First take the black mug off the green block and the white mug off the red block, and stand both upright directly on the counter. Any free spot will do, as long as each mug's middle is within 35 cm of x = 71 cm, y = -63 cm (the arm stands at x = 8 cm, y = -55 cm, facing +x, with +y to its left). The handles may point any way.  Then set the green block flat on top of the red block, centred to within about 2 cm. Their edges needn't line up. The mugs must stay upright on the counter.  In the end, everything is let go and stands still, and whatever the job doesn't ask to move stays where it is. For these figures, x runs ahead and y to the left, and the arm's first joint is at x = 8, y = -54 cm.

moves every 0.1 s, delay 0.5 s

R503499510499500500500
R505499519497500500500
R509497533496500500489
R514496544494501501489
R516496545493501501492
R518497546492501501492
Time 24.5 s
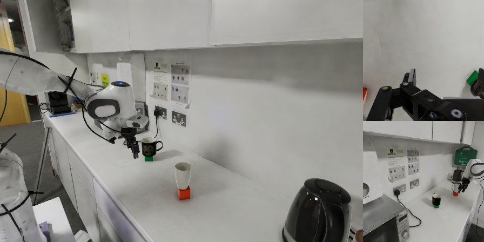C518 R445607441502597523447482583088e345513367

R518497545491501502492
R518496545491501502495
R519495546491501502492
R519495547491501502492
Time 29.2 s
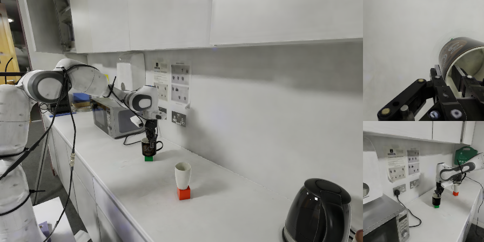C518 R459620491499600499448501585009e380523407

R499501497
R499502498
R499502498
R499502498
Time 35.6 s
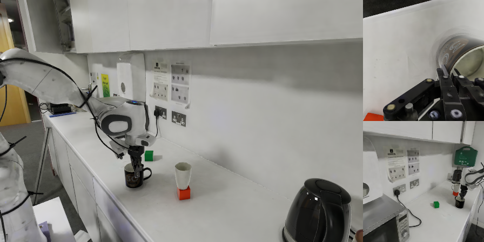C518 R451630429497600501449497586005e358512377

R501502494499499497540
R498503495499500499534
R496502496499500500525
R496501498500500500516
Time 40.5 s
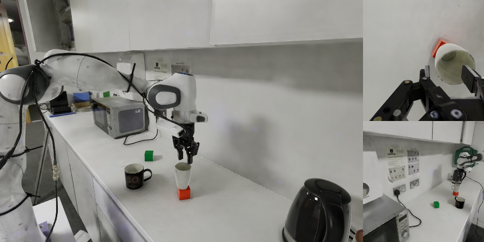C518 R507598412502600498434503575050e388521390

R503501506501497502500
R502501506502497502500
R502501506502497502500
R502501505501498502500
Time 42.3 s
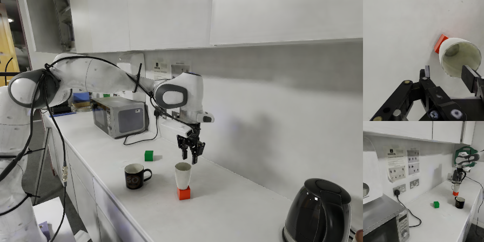C518 R510601412499600499431500573050e393525392

R500518502502499497460
R500512502502499498460
R500507502501500498460
R500504501501500497463
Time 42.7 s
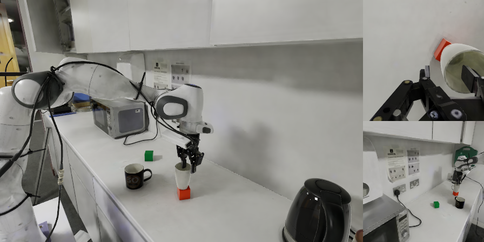C518 R510612412498600498432500573050e394525393

R501504501501500497473
R500504501501500497481
R499503501501500498491
R498503500501500499494
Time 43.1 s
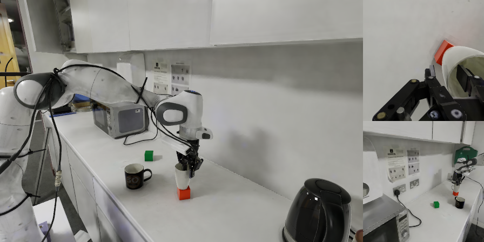C518 R510615412498600499431499573023e394526393

R498503500500500499494
R498503500500500500494
R498503500
R499503500
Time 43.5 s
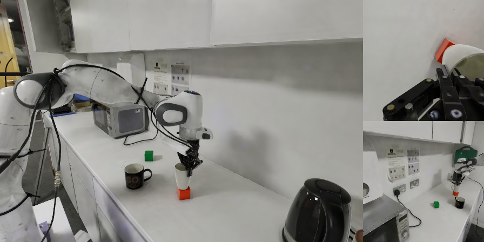C518 R510615412499600500431500573006e394525393

R499503500
R499504500
R499495500
R499486500
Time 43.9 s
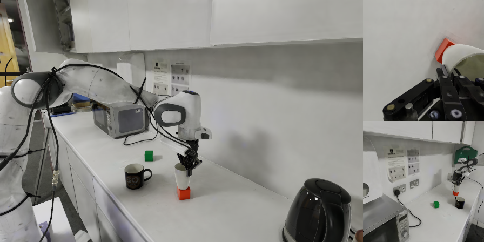C518 R510615412501600500432500573006e393525393

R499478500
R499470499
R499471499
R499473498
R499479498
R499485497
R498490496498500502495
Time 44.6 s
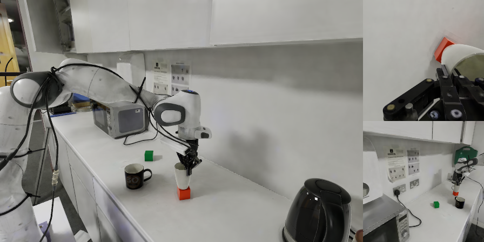C518 R510613413501600501431500573005e392524392

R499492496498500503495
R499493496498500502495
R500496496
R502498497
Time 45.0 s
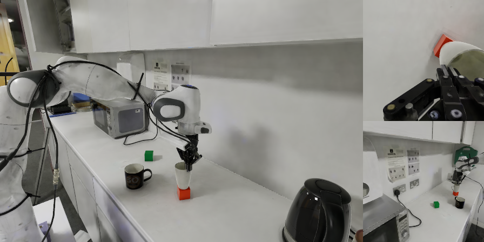C518 R510609413502600502431500573005e392524392

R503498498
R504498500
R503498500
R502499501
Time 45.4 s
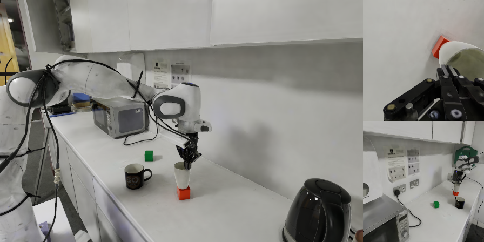C518 R509607413500600501431499572004e392524392

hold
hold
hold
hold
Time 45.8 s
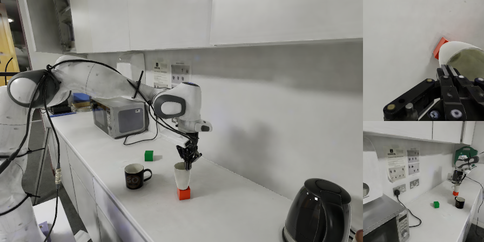C518 R510607412500600500431500572004e392524392

hold
R499503500
R499506500
R499509500
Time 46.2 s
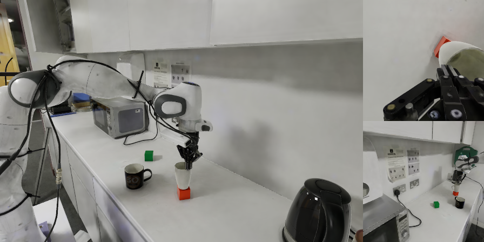C518 R510607412500600500431500572004e392524392

R499508500
R500506500
R499506500
R499506500
R499506500
R499506500500500500540
R499506500500500500540
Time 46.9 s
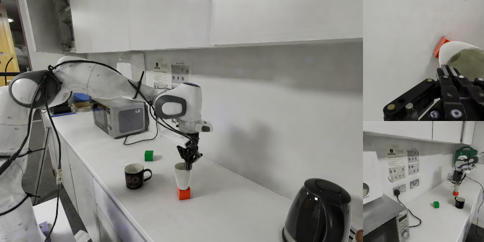C518 R510608412500600500431500573004e393524392

R499506500500500500540
R500504500500500499534
R501502500500500499526
R501500500500500499517
R500498500500500500508
hold
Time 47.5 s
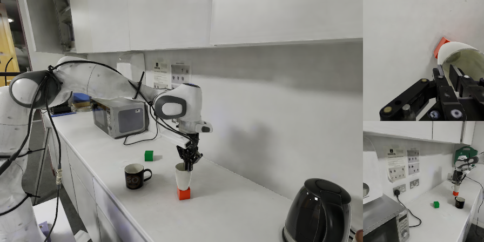C518 R510609412499600499431500573028e393524392

hold
hold
hold
hold
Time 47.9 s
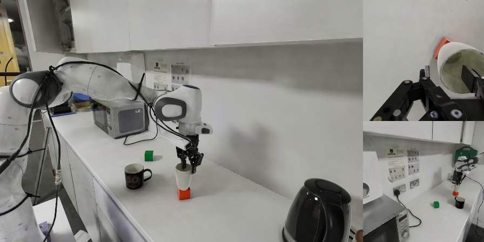C518 R510610412500600499431500573050e393524392

hold
hold
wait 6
R501507497
R502514495
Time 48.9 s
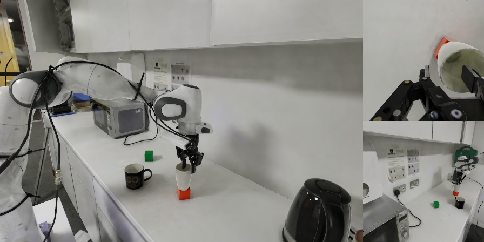C518 R510609412500600500431500573050e393525392

R502520495
R502525495
R503521496501500499460
R504515498501500498460
R504510499501500498460
R504507499501499498463
R504506500501499498472
R504506500501499498481
R502506499501499499491
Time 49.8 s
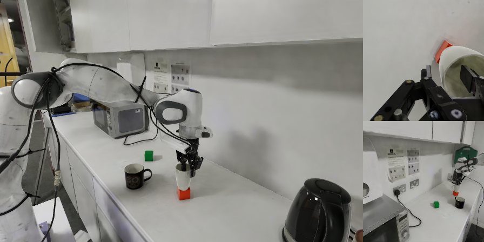C518 R510614411499600499432500573033e394525392

R500506499501499500495
R500506499501499500495
R500506499501499500495
R500506499
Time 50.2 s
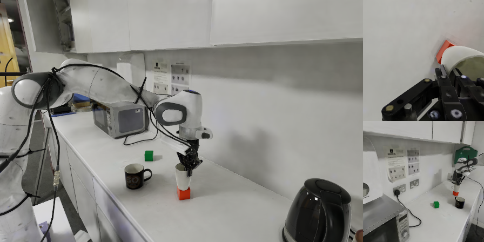C518 R510614411500600499432501573006e394525393

R500506499
R500506499
R500506499
R500497499
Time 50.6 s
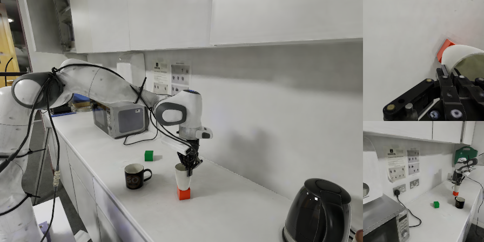C518 R511614411500600499431501573005e394525392

R500489499
R500480499
R500471499
R500473500
R498476500
R497481500
R496485500
R497487500
R497487500
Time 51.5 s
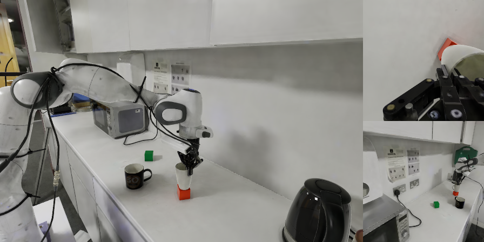C518 R511612411501600499432501573005e393525392

R498488500
R498491500
R499495500
hold
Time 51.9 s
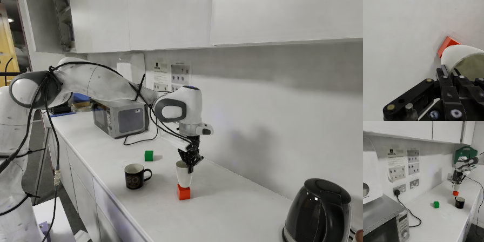C518 R511610411501600500431501573005e393525392

hold
R500502500
R500502500
R500502500
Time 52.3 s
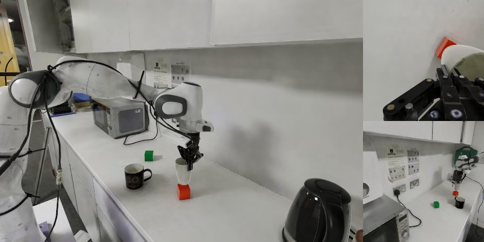C518 R511606411500600500431500572005e393524392

R500502500
R500502500
R500502500
R500502500
R500502500
R500502500
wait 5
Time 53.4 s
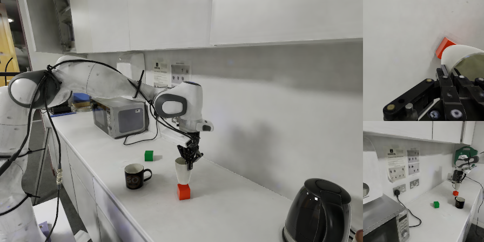C518 R510607411500600500431500572005e393524392

R503501511
R505502521
R508504535
R511505546
R514505549
R515506551
R516507551501503500495
R516508551501503500495
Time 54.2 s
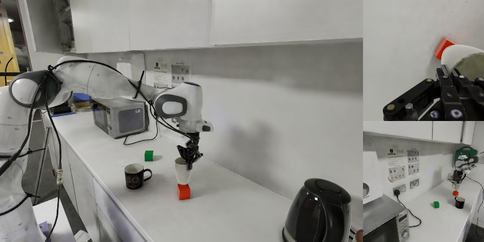C518 R510607414499600499430500571005e393525393

R515509552501503501495
R515511552500503501495
R514512551500503501495
R514517548500503501495
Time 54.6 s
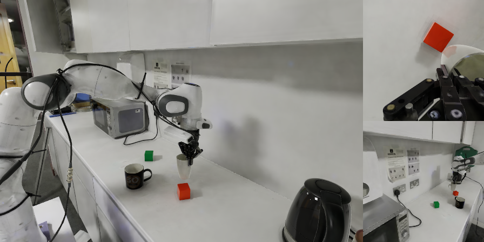C518 R513610429501600499429501571005e397529398

R512520542500503501495
R511521535501503501495
R509516526501503502495
R507515518501503501495
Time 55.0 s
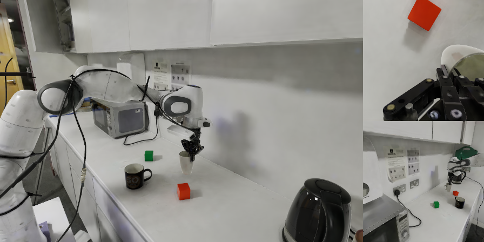C518 R516614443501600499430501571005e402535404

R505513512501503501495
R503512510
R503511510
R503508510
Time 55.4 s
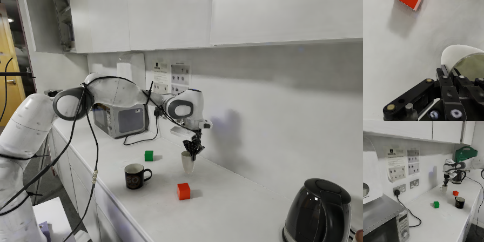C518 R518620452501600499430501571005e406540408

R504508510502502499495
R504508509502502499495
R504509509502502499495
R503509508502503499495
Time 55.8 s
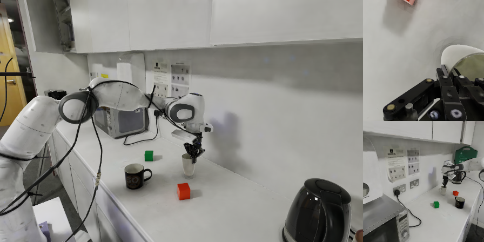C518 R518624452499600498430501571005e407543409

R503507508502503499495
R502506508502503500495
R502506507502503500495
R502506507502503500495
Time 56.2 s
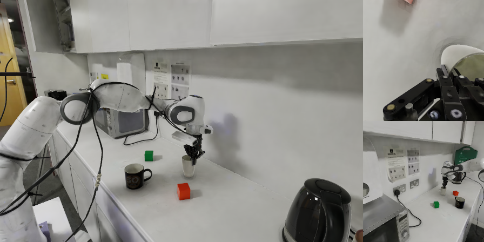C518 R518626453499600498430501571005e408544409

R502506507502503500540
R502506507502503500540
R502506506502502500540
R502504504501501500533
R502501502500500500525
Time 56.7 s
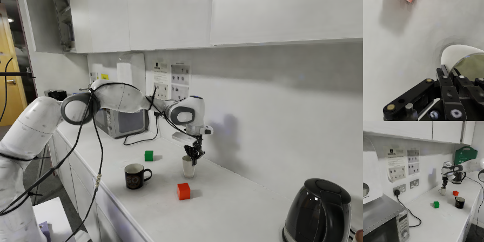C518 R519626453500600498430501571005e408544410

R502499500500500500516
R502497499500500500507
R501498499
hold
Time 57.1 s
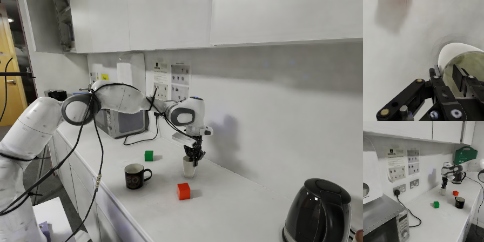C518 R519628455500600500431500573034e408544410

hold
R498500499
R498500499
R498500499
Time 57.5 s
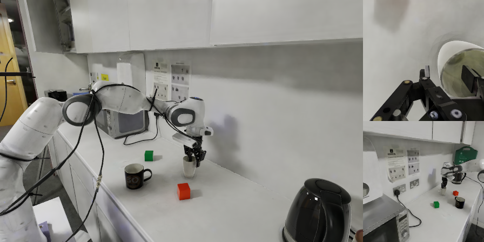C518 R520628455500600500431500573050e409545410

R498500499
R498500499
R498500499
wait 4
R500488499
R500477499
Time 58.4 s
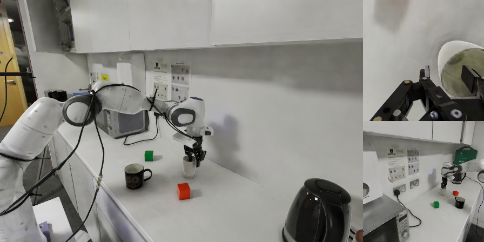C518 R519628455500600500431500573050e409545410

R493461504500502499500
R486450508500504499500
R473460514499508499507
R463474520499511499507
R456490523498513500505
R463501514498510500500
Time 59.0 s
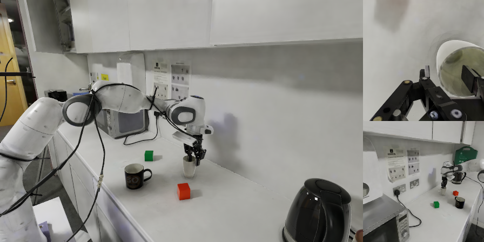C518 R519624456499600500431499573050e408544410

R462505512498510500506
R463505511499511499506
R460504514499513498500
R467502510499510497500
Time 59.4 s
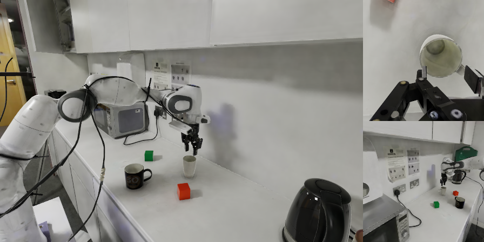C518 R511614464499600501439499579057e404540410

R465502511499510497505
R463503512500511497505
R459504514500513497500
R467503510500510497500
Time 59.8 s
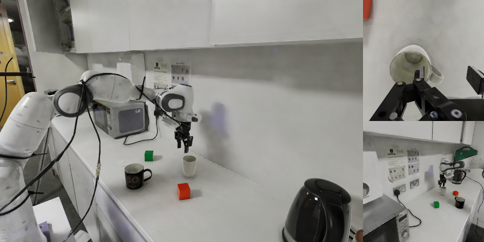C518 R502615470497600500447498585063e399536412

R465504510500511497506
R464505511500512497506
R461506514500513497500
R468505510500510497500
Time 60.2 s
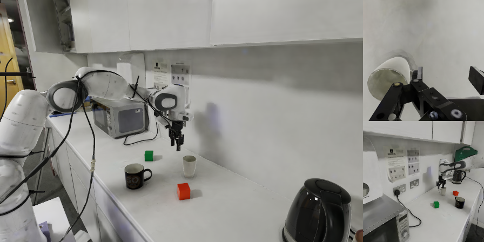C518 R492616477497600500456499590068e393533412

R466505511500510497505
R465506512500511497505
R461507515500513497500
R468505511500510497500
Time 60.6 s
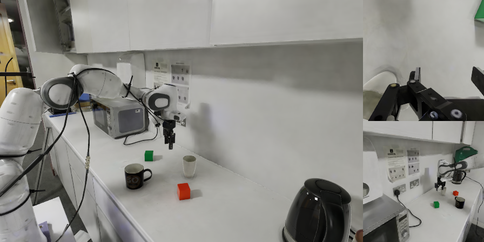C518 R482617483497600500466499594074e388530413

R468505512500509497505
R470505510501509498505
R471505510501509498500
R474504508501508498500
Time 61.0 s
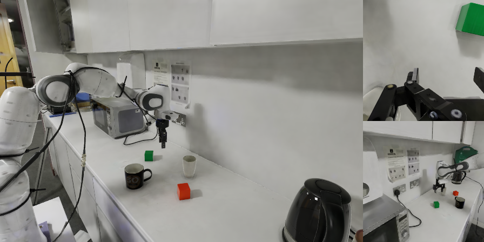C518 R472618489498600499477500597080e384528413

R478503506501507497500
R482503504501506497500
R485502501501505497500
R487502500501504498500
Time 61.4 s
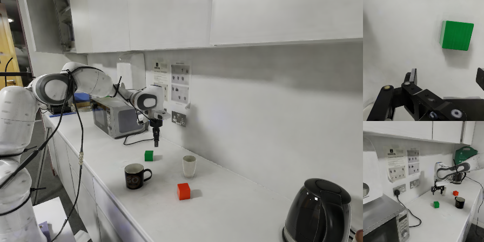C518 R463620495498600499485501599085e381527414

R488502499501504498500
R489502499501504498500
R489502500501503497500
R489502500501503497500
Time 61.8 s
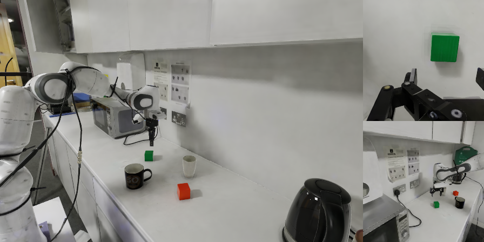C518 R458621499498600499492501600085e379526414

R491501498501502497500
R494501496
R496500494
R497500494
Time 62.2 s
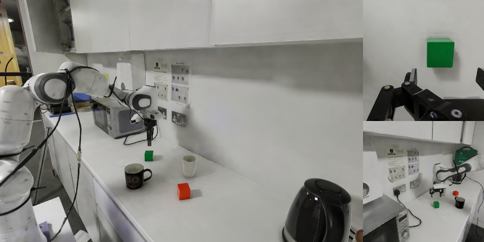C518 R455621500498600499495501600085e378526414

R497500494
R497501494
R497501494
R496501495
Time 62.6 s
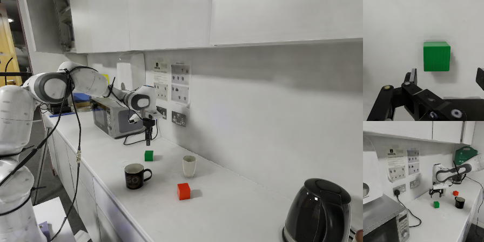C518 R454621501498600499496501600085e378526414

R497501496
R499501498
hold
R502501501
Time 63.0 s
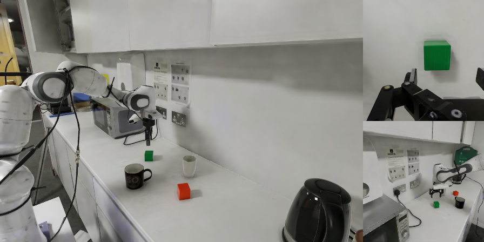C518 R454621500500600500497500600085e377525413

R502501501
R502501501
R502501501
R502501501
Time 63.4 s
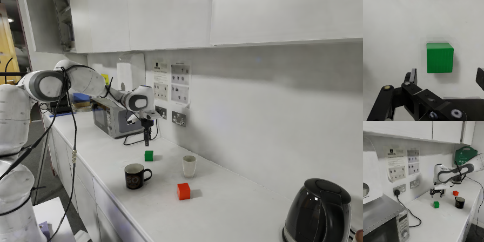C518 R453621499500600500497500600085e376524412

R502501501
R502501501
R502501501
R502501502
R501501502
R501500502
R501500502
R502499502
R502499502
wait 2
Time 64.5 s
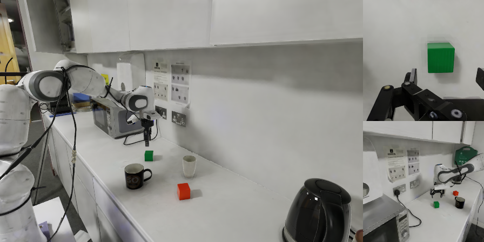C518 R453622499500600500497500600085e376524412

hold
hold
hold
hold
R499509498500499501500
